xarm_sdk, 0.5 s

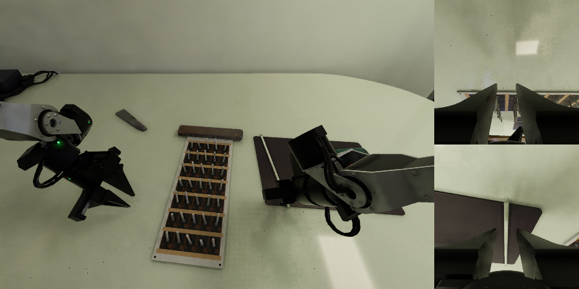R 296 -170 40, 50 6 -86, -13 99 -1, 26. L 272 201 42, -4 -50 -86, 100 -9 0, 26. Camera 30 1 476, 69 -1 -72, 0 -100 1
right.set_servo_cartesian([296.2, -170.2, 39.9, -179.4, 30.2, -172.2])
right.set_gripper_position(253)
left.set_servo_cartesian([272.4, 200.7, 42.2, 179.9, 30.3, 84.6])
left.set_gripper_position(250)

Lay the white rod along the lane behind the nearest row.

right.set_servo_cartesian([295.4, -170.3, 33.6, -179.5, 30.2, -172.3])
right.set_gripper_position(251)
left.set_servo_cartesian([273.3, 199.2, 37.0, 179.8, 30.2, 83.9])
left.set_gripper_position(246)
